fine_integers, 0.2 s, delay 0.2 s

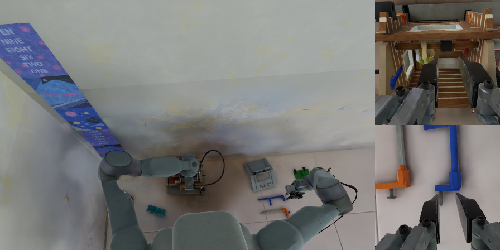R 228 -576 51, -17 24 -95, 99 5 -16, 20. L 355 16 170, 1 0 -100, 6 100 0, 22. Camera 64 36 1572, 41 -3 -91, -8 -100 -1
22770,-57597,5107,-19805,-20414,-839,1958,35547,1613,16955,966,31262,34,2209

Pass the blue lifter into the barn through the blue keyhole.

22422,-59501,5530,-19851,-20603,-535,2034,35529,1614,16936,971,31277,40,2079
